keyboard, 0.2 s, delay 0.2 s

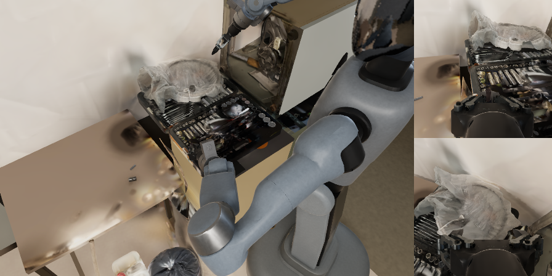R 43 717 1174, -48 84 26, 50 1 87, 103. L -67 913 770, -35 49 80, 92 1 40, 12. Camera 941, 0 75 66, 100 1 0

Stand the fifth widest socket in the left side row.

L> d1 f6 w1 x12
